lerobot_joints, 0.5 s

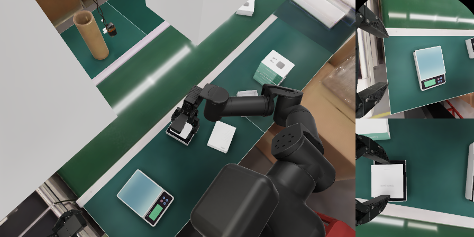R joints -22 -50 40 -117 28 34 85, 377 -193 55, -4 21 -98, 98 21 1, 84. L joints -109 90 -121 -117 18 14 -66, 341 334 160, -3 -37 -93, -100 9 0, 108. Camera 166 59 1075, 24 -25 -94, -72 -69 0
{"right_j1.pos": -21.7, "right_j2.pos": -49.5, "right_j3.pos": 39.8, "right_j4.pos": -116.7, "right_j5.pos": 27.8, "right_j6.pos": 34.0, "right_j7.pos": 85.1, "right_grip.pos": 77, "left_j1.pos": -108.7, "left_j2.pos": 89.7, "left_j3.pos": -121.5, "left_j4.pos": -117.1, "left_j5.pos": 18.5, "left_j6.pos": 14.0, "left_j7.pos": -66.3, "left_grip.pos": 100}

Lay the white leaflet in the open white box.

{"right_j1.pos": -21.6, "right_j2.pos": -48.3, "right_j3.pos": 41.7, "right_j4.pos": -114.9, "right_j5.pos": 28.4, "right_j6.pos": 33.2, "right_j7.pos": 83.2, "right_grip.pos": 73, "left_j1.pos": -108.7, "left_j2.pos": 89.7, "left_j3.pos": -121.5, "left_j4.pos": -117.1, "left_j5.pos": 18.5, "left_j6.pos": 14.0, "left_j7.pos": -66.3, "left_grip.pos": 100}
